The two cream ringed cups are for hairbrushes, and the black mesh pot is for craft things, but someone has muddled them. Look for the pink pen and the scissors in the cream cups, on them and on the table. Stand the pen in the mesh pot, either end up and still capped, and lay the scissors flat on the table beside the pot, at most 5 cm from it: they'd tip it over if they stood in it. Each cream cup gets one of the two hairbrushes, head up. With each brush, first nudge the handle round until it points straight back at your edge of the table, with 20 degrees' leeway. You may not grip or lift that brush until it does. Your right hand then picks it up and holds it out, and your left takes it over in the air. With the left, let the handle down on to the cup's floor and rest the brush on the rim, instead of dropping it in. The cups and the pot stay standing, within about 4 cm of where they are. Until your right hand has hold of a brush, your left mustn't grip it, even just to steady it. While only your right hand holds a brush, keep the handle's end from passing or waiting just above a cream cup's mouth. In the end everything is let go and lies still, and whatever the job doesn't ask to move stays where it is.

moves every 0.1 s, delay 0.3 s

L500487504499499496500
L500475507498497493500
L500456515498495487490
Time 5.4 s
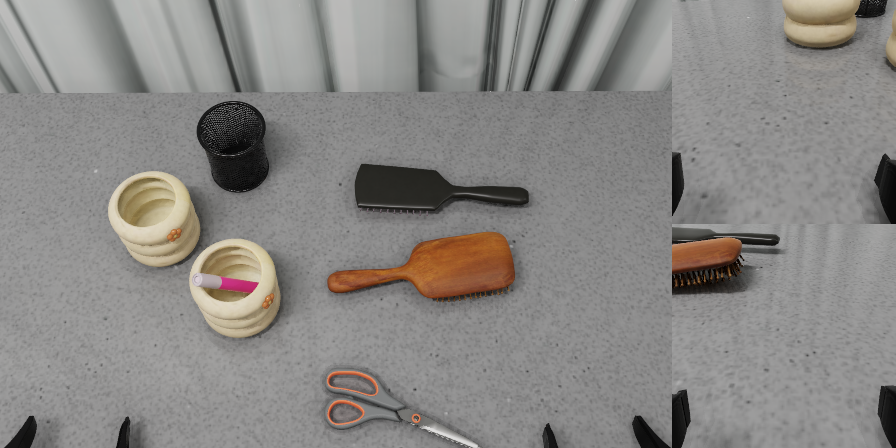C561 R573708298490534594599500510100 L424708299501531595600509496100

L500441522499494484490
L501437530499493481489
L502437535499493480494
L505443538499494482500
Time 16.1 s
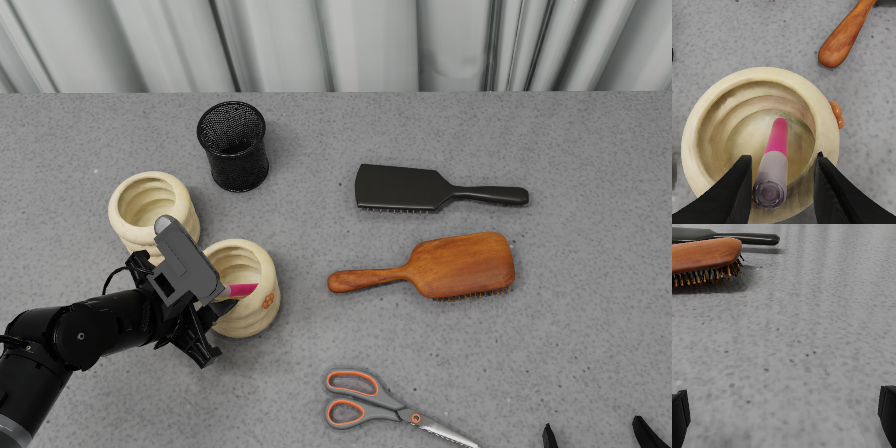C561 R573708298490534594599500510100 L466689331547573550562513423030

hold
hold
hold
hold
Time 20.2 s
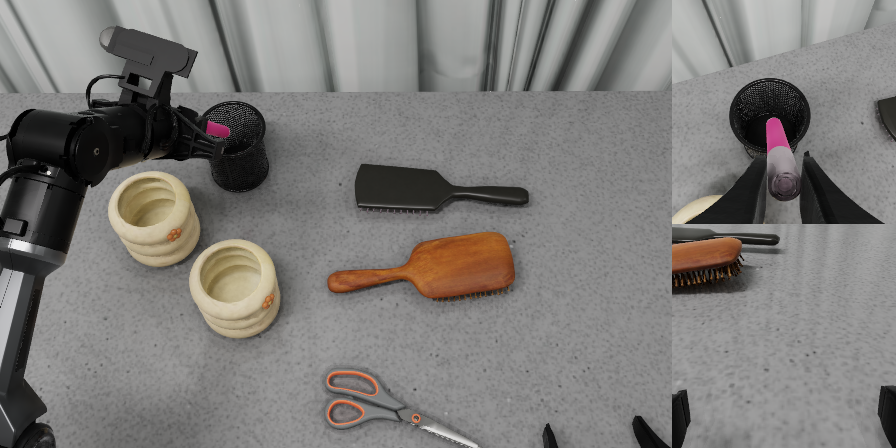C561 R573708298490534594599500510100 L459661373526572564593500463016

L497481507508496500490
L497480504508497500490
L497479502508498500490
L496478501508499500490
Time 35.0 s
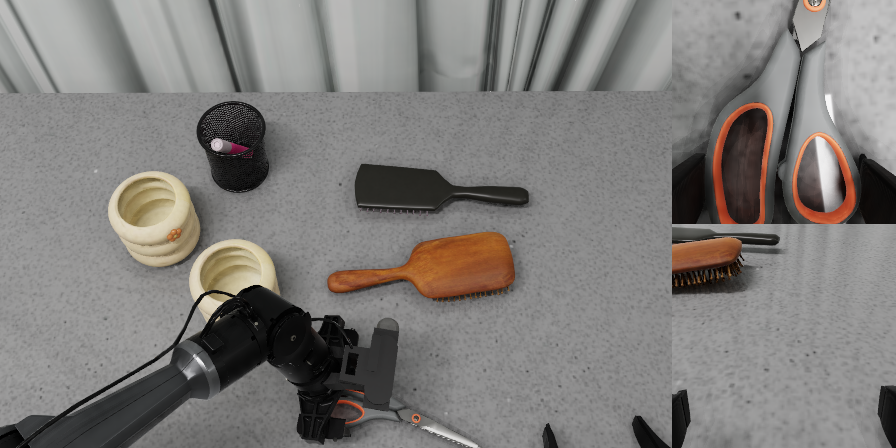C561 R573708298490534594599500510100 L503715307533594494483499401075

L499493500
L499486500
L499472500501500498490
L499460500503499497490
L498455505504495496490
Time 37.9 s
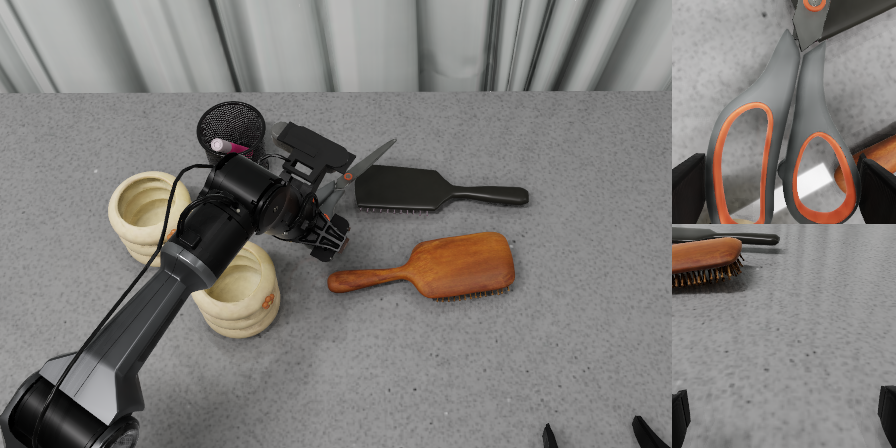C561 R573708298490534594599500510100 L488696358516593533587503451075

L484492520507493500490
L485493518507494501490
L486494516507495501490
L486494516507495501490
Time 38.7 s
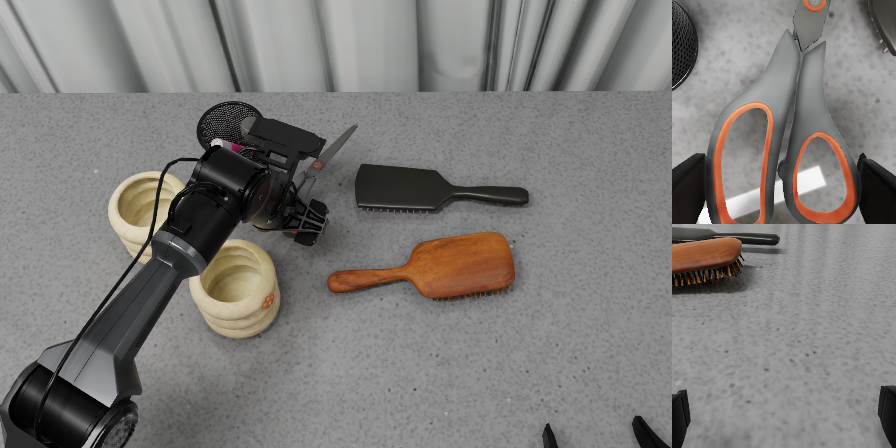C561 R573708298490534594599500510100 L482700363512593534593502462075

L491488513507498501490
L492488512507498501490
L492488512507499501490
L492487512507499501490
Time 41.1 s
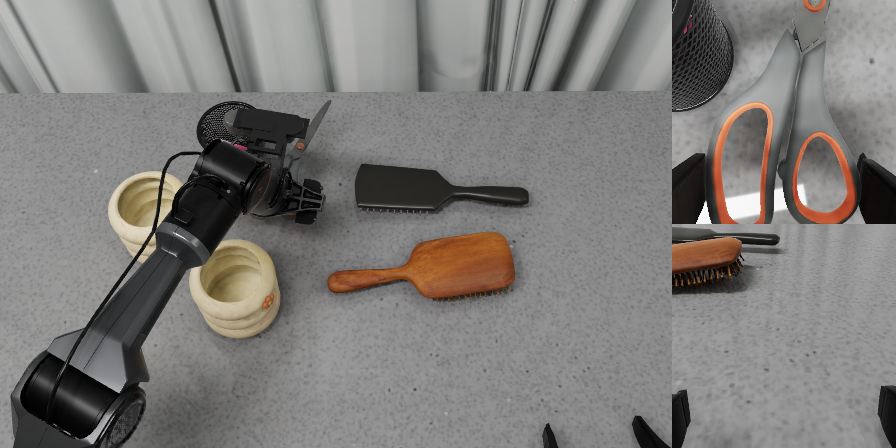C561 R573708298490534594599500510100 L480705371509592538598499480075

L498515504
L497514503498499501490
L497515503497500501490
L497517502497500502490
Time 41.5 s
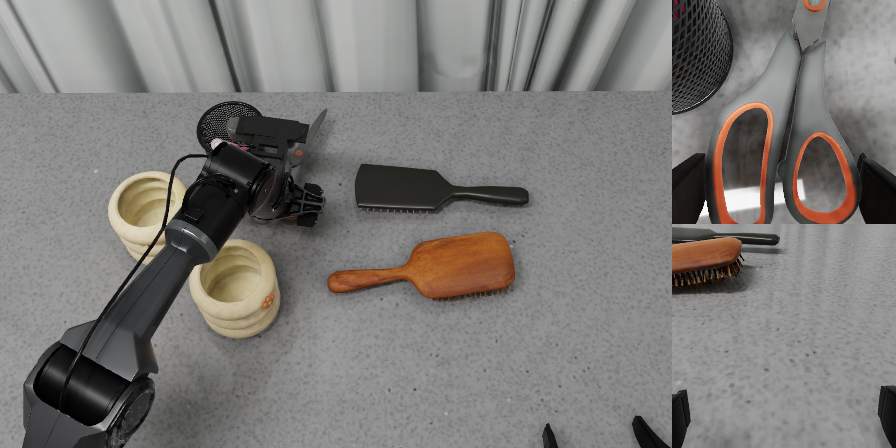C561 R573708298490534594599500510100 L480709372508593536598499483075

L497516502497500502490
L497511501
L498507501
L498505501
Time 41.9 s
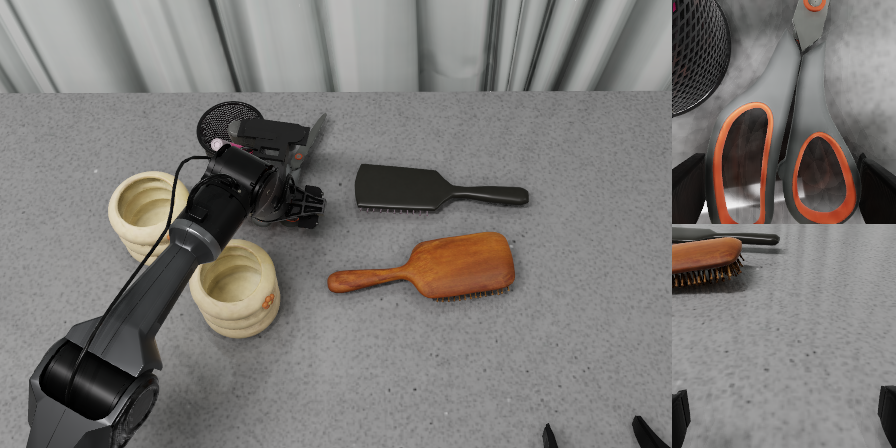C561 R573708298490534594599500510100 L479713373507594535599499483075

L498504501
L498505500
L498505500
L498505500
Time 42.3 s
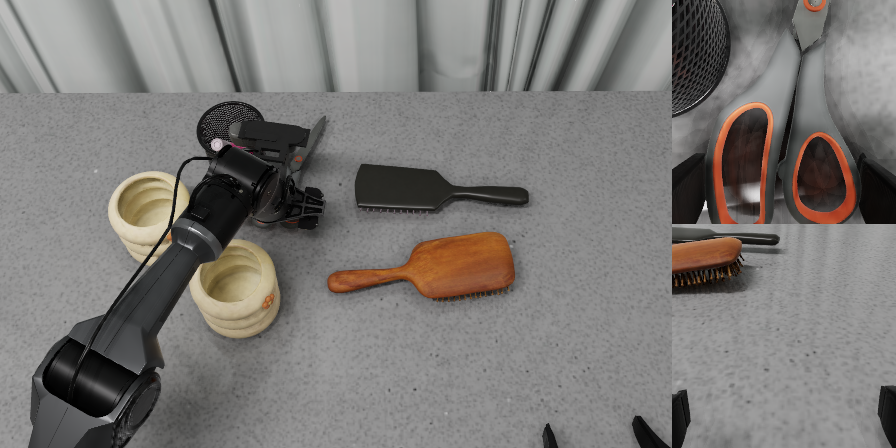C561 R573708298490534594599500510100 L479713373507594535599499483075

L499503500
hold
hold
hold
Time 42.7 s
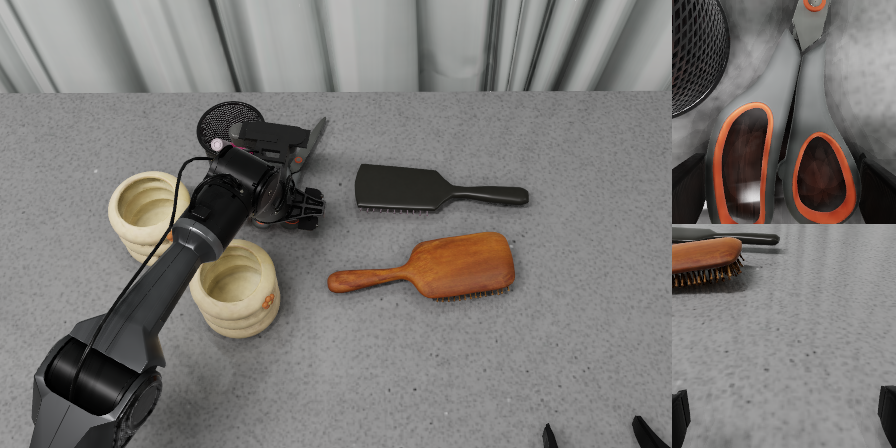C561 R573708298490534594599500510100 L479715373506594534599500483075

hold
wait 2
L499500499500500500525
L499500499500500500525
L500500499500500500521
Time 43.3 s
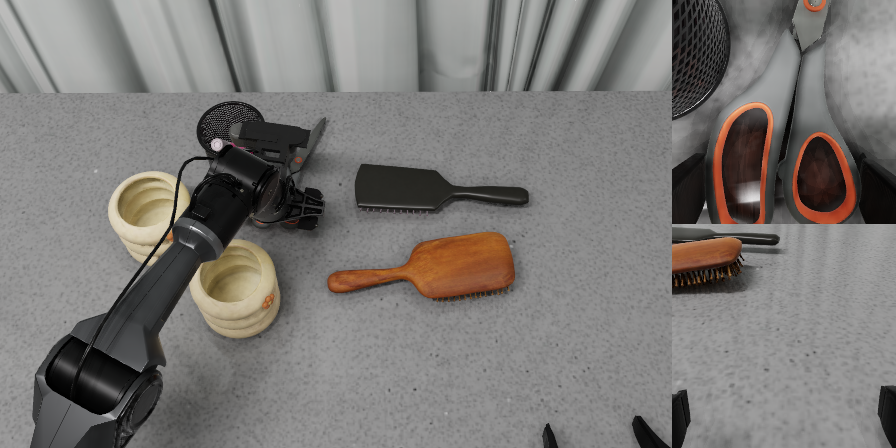C561 R573708298490534594599500510100 L479715373506594534598500483075

hold
hold
hold
hold
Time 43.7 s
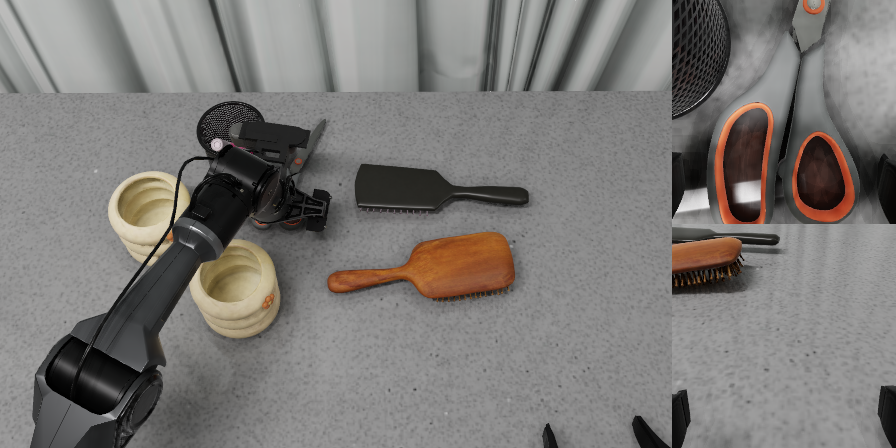C561 R573708298490534594599500510100 L479715373506594534598500483099

hold
hold
hold
hold
R499486503498500500495 L501490499502500499500
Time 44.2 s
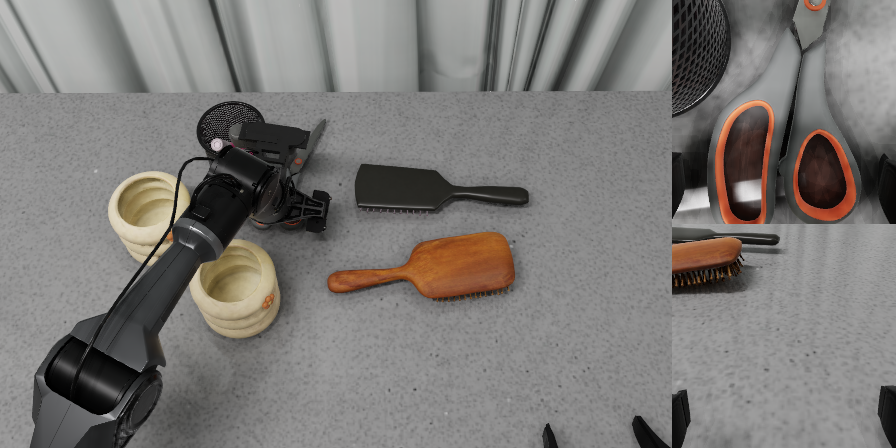C561 R573708298490534594599500510100 L479715373506594533598500483099

R498472505496500499495 L502480497503500498500
R496451511495499499488 L502466494505500496500
R493432517496498498490 L503458490506500495500
R491427525495498498486 L499456481505501495500
R491429530494498497491 L496457472504502494500
R490435536494498497490 L490460463504503493495
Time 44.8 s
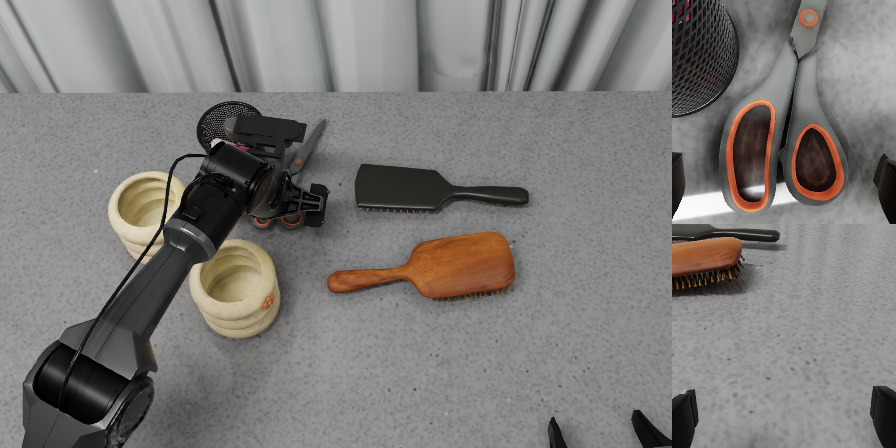C561 R572699300490541591599500510087 L478705372509592539598498483099

R489440539494498497493 L485462460504504492495
R489453533495498498505 L482467466505504492494
R489464527496497498508 L481472473505503492500
R490473520497497499505 L482479478505502493500
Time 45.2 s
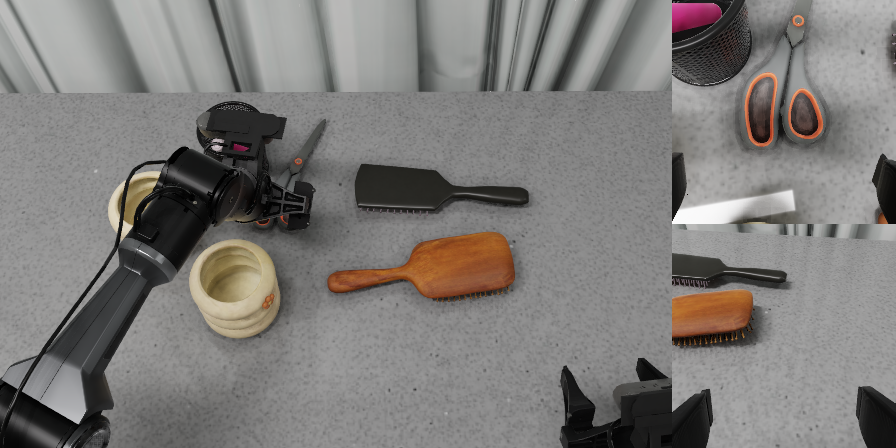C561 R569680311490550586599499512073 L475690360516589543598492480095

R487476520496496498500 L482482480505502494500
R483477521496496499500 L481484482506502494500
R482478522496495499500 L481485484506503494500
R480479525495495499484 L480486485507502494493
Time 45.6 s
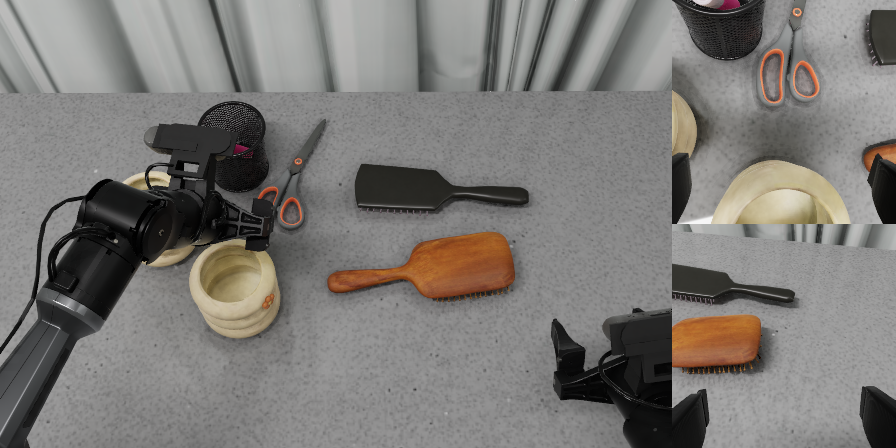C561 R566673319489556582599498515080 L466679350523585548597487478092

R476479529494494498484 L479487485507502494493
R473479530493493498491 L479488486507502494500
R470483529493493498482 L479490486508501494500
R469485527494493498482 L479491487510501495500
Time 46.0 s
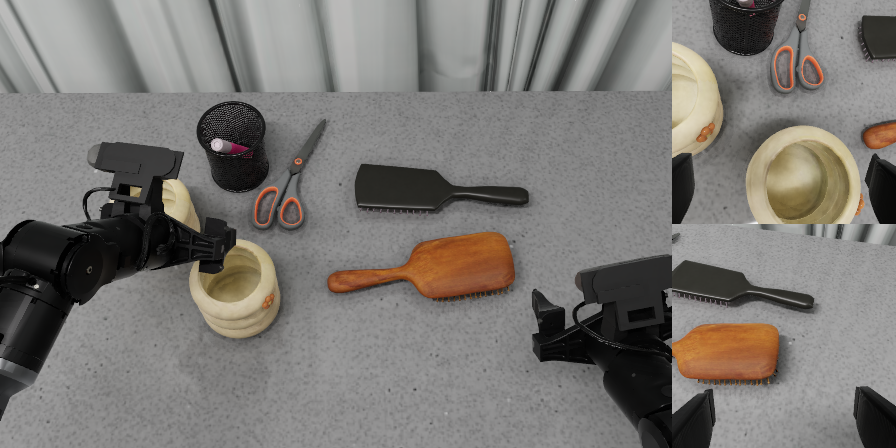C561 R559671328485564575598498521066 L457671341528579555596484475086

R468487527494492498491 L479492487510500495500
R479486516497495499500 L488497496507501496500
R478487514497495499483 L490499496507500495495
R475489515497494499483 L489500494508499495495
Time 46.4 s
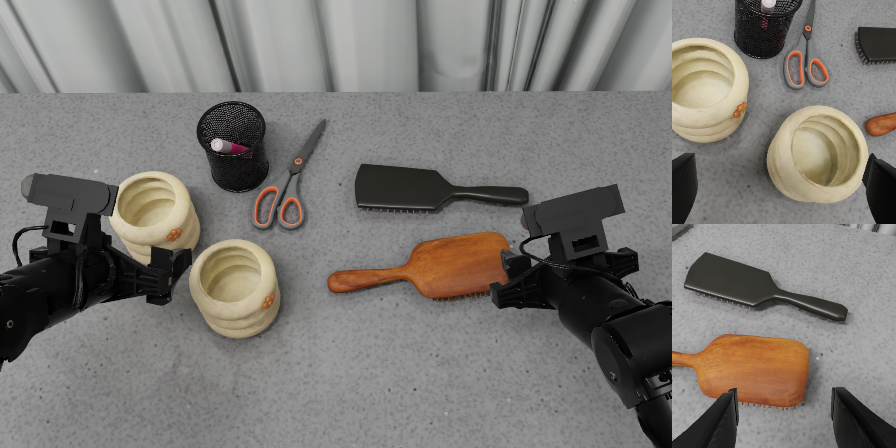C561 R548672339482574565596498528048 L447666332530571564595484473086

R470490519495493498491 L485499490511498495500
R478487511498495499500 L491499498508499495500
R478489508498495499483 L495501501506499496500
R475490509497494499483 L496503502505499495500
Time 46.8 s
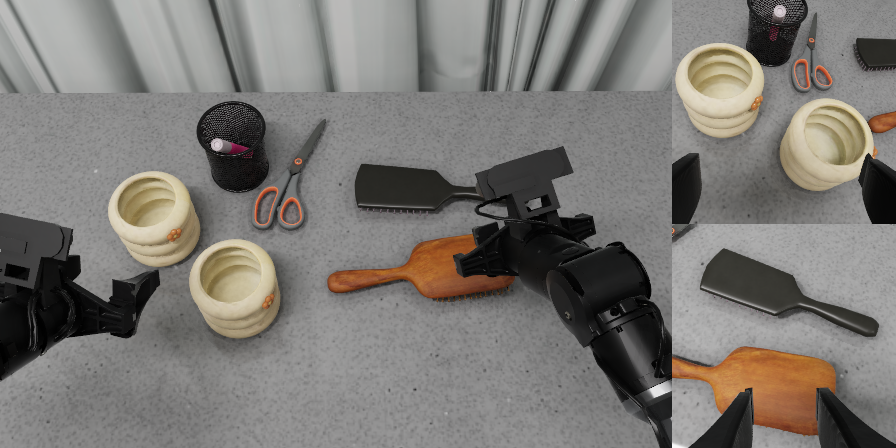C561 R540675347481579558594498534032 L441663324530563572595486472082

R470492513496494499492 L494504500506498495500
R479488506498495500500 L496504506504499495500
R479489503498495500491 L499503512501500495500
R476490503498494499491 L501504517498500494500
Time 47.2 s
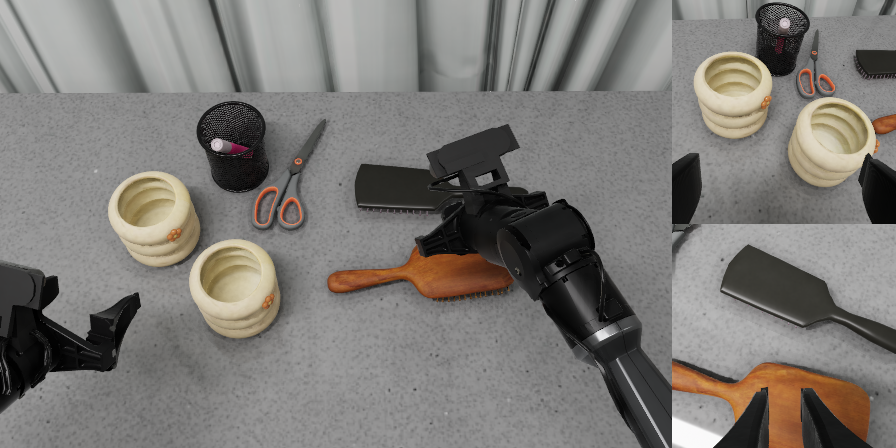C561 R531681353481584550592498539016 L438662318529555578595489471082

R471493506497493499500 L501505517497500494500
R481488501499495500500 L502506517497500494500
R482490498499495500496 L502506517497500494500
R479492497499495500500 L501505515497499495500
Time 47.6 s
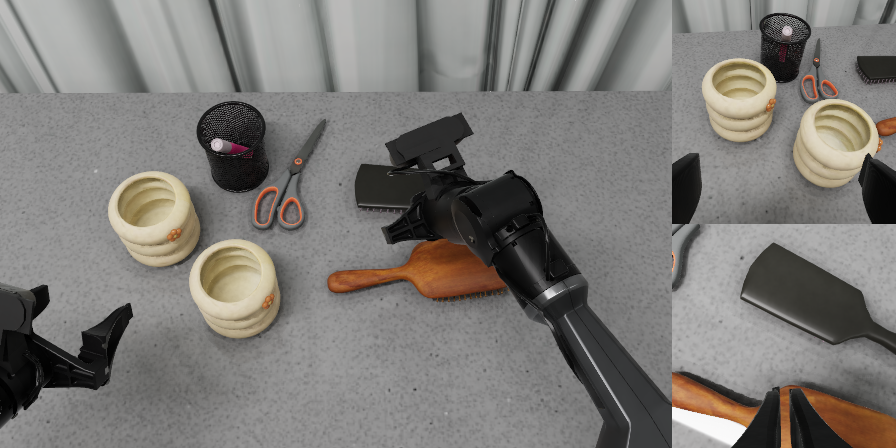C561 R522687358481588543590498544004 L438662317529553580595492471082

R476496500498494500500 L499506513497499496500
R476500498498494499500 L500504508497500498500
R478499496498494500500 L501501504
R482494495499495500500
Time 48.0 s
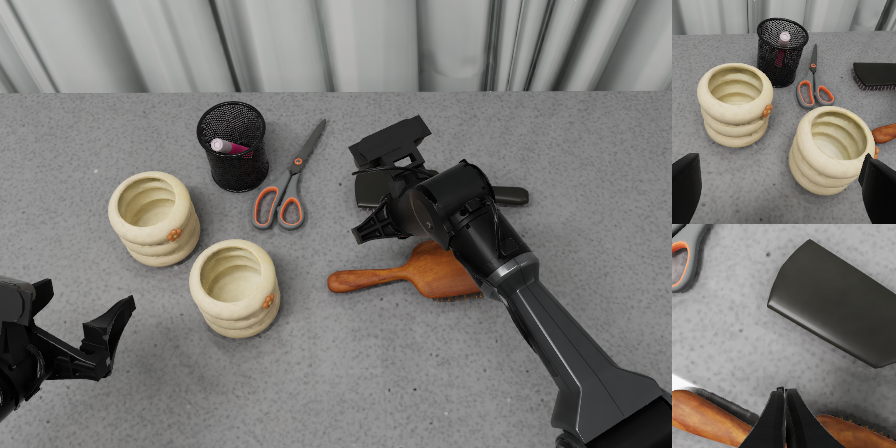C561 R515696361481591536588499548000 L438662320531552580595487472082

R486487495500496501500
R492477494502497502500
R494473493502497502500
R494471493503497502500
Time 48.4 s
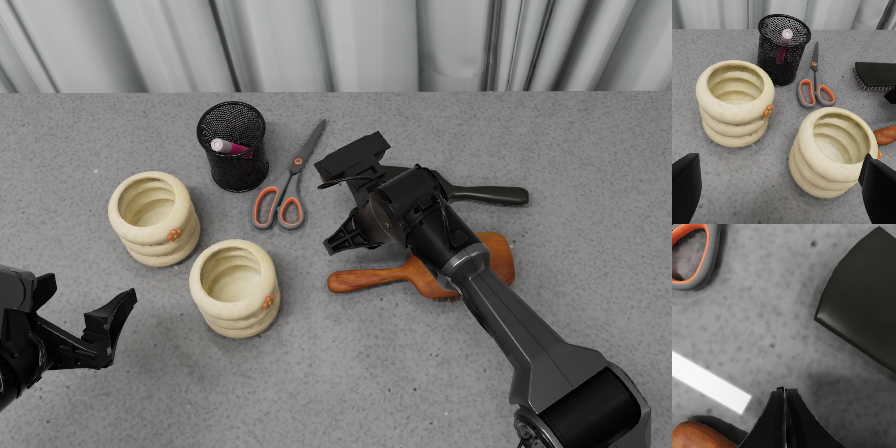C561 R507708362483594529585499553000 L438663321531553579595486472082

R494471494503497502500
R495470493503497502500 L500502499
R496469494503498503500 L500502499
R496467494503498503500
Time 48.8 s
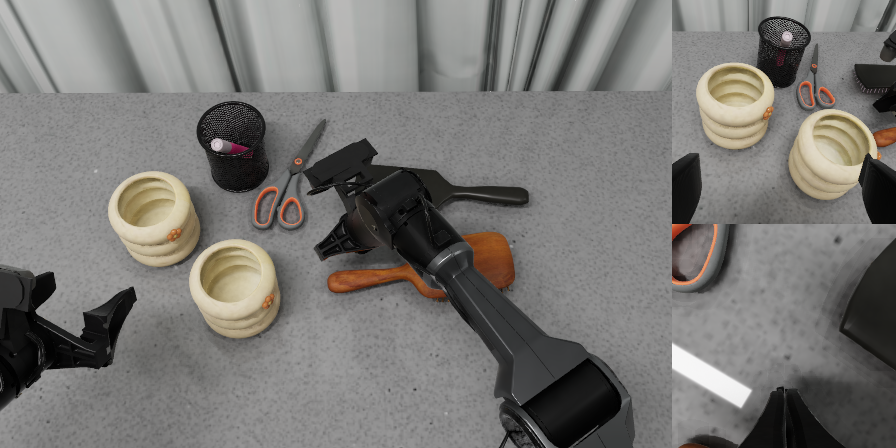C561 R505712362483595527584499554000 L438662321531553579595486472082

R495467495503498503500
R495466495503498503500
R497464494504498503500
R499462493504498503500
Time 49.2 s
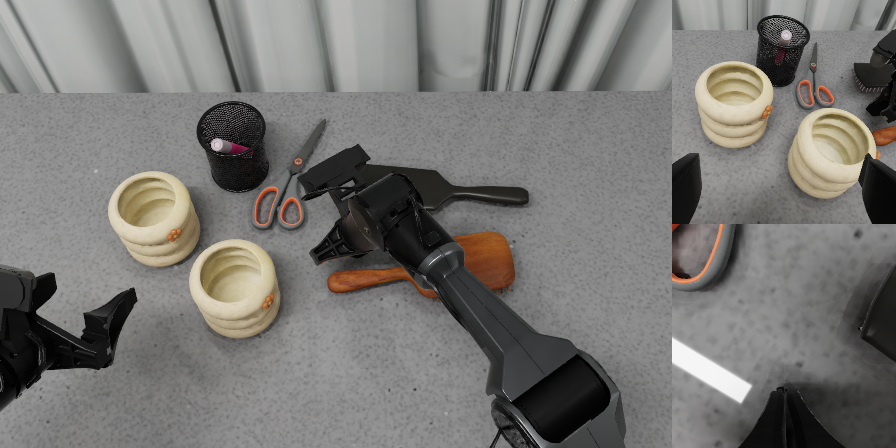C561 R503715362484595525584500555000 L438662321532553579595486472082

R501460493504498503500
R501460493504498503500
R501460493504499503500
R501460493504499503500
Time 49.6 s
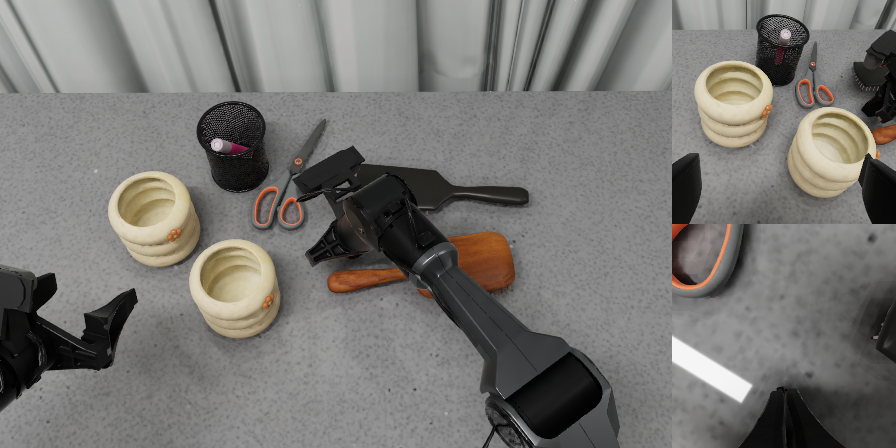C561 R502716362484595525583500555000 L438662321532553579595486471082

R501462494504499503500
R500468496504499503500
R500479498503499502500
R500492499
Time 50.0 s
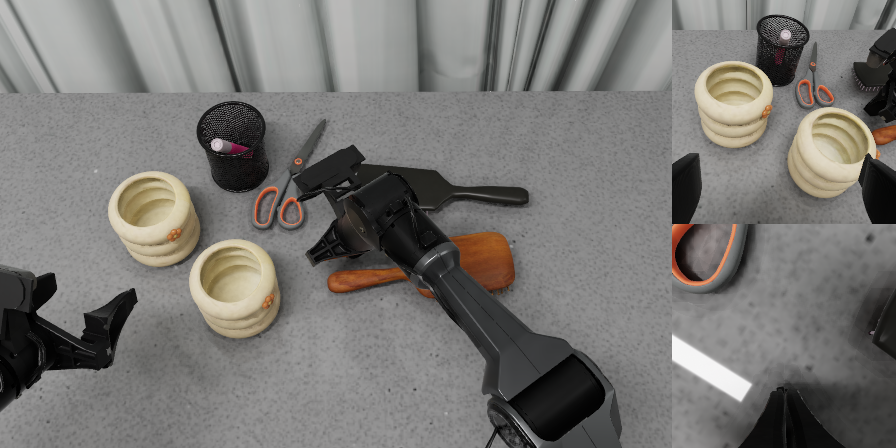C561 R503712361483595526583500556000 L438662321532553579595486471082

hold
hold
hold
R501511501
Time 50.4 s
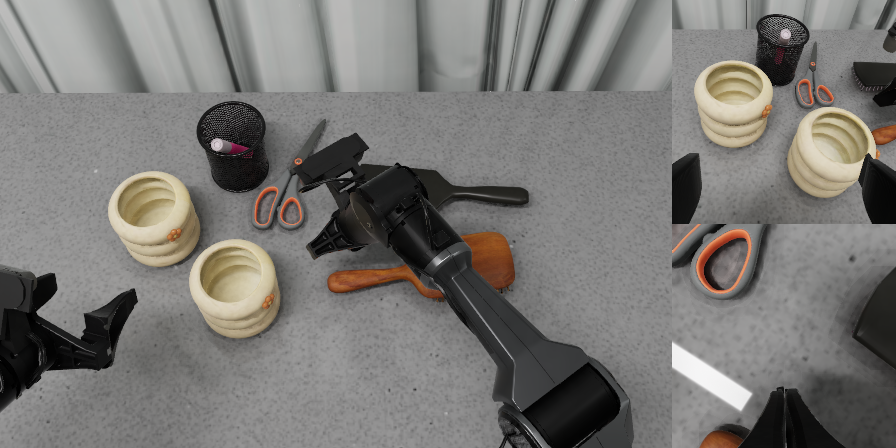C561 R502706360481594528582500557000 L438663321532553579595486471082

R502521502499501499500
R503526500
R503526498499500499500
R503520490498499499500
R503511484498499499500
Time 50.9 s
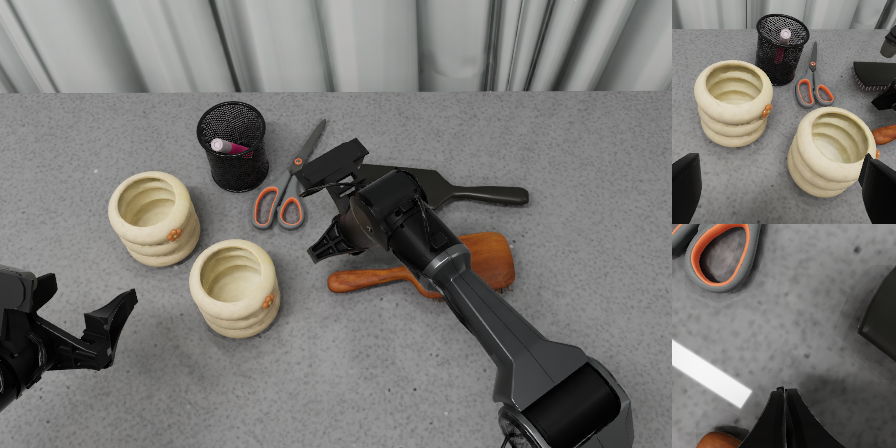C561 R503710360482595527582500557000 L438663321532553579595486471082

R501504475497501499500
R500503469497504499500
R502505463497508500500
R505506461497511500500
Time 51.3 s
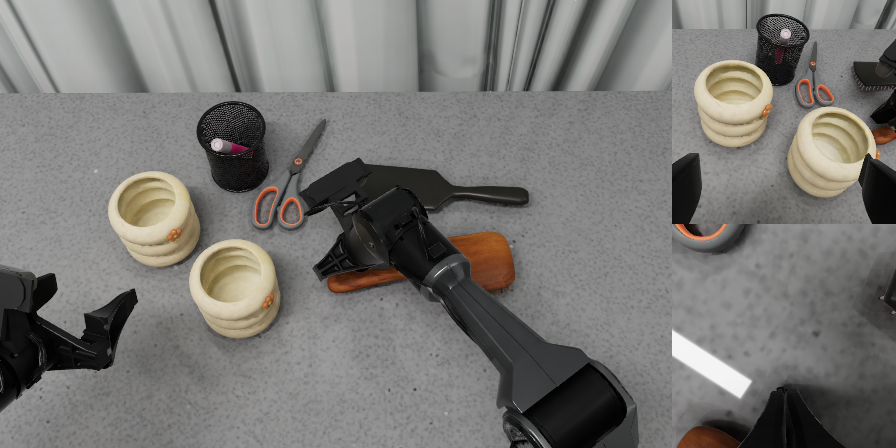C561 R505715355484596523582500557000 L438663321532553579595486471082

R512508462498514500500
R516508464499516501500
R521509467499518501500
R524510468499519501500
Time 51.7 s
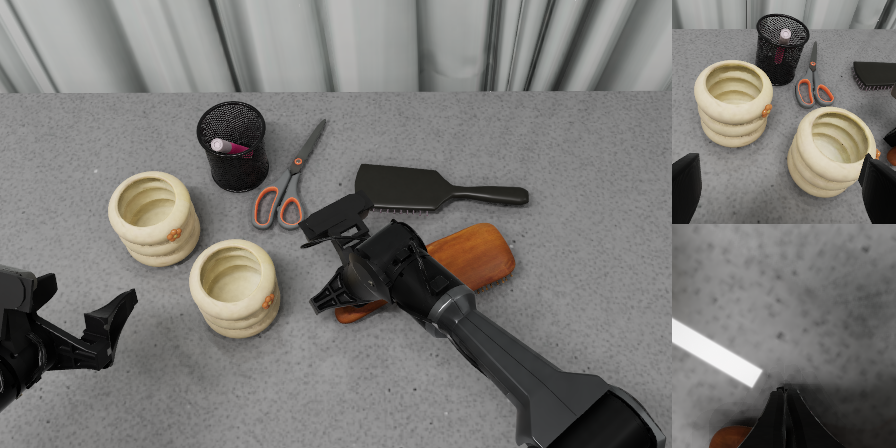C561 R505715341485597521587503550000 L438663321532553579595486471082

R528511471499519500500
R532512474499519500500
R536512478499518499500
R538513481499518499500
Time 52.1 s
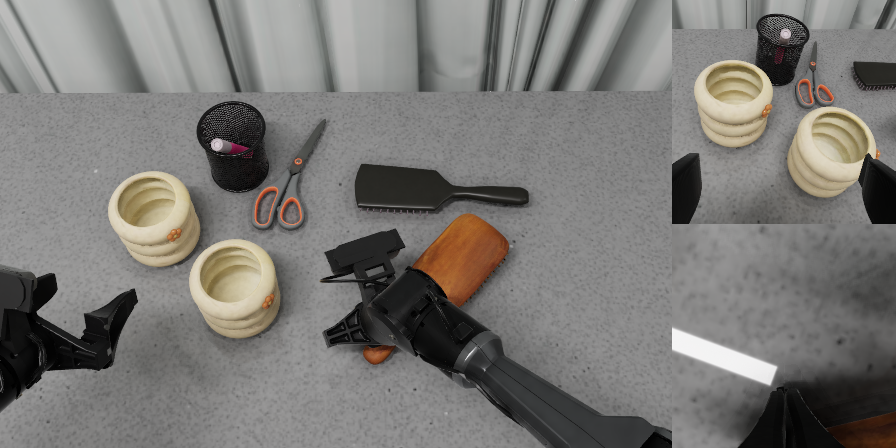C561 R512715328486596523595506532000 L438663321532553579595486471082

R538513486499516498500
R538513491499514498500
R535513495499511497500
R531513498499509496500
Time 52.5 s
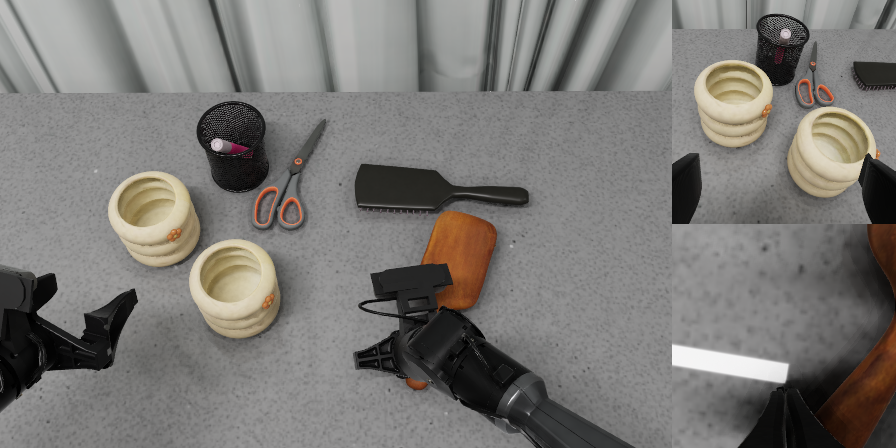C561 R522715320488596525599508513000 L438663321532553579595486471082

R520504500499506496500
R512494503499503496500
R509487504498502495514
R509484505497502494508
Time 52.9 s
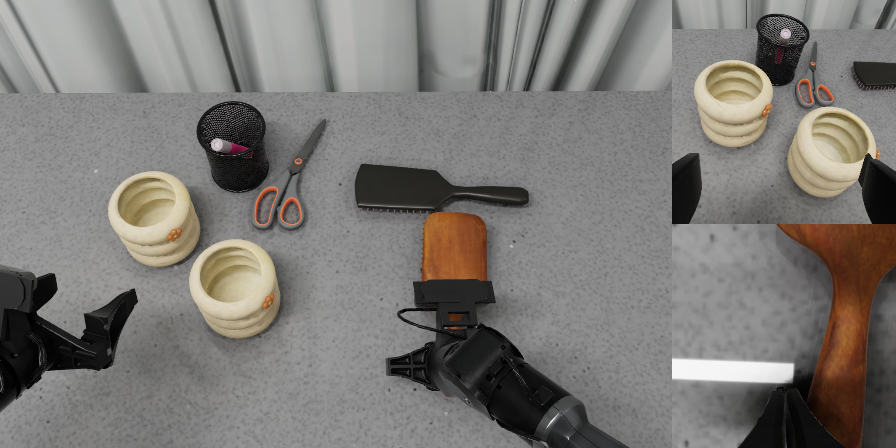C561 R530714318490596527599510503000 L438663321532553579595486471082

R512491506496501493521
R515499506496501492515
R514506506496501493509
R513509506496501493519
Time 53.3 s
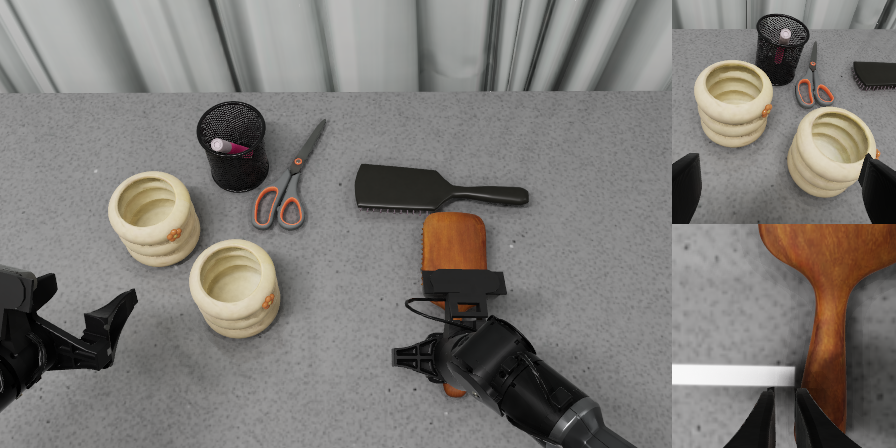C561 R531706319491596528600509502015 L438663321532553579595486471082

R513509506496501493519
R514509506496501493510
R512510506496501493500
R512510506496501493514
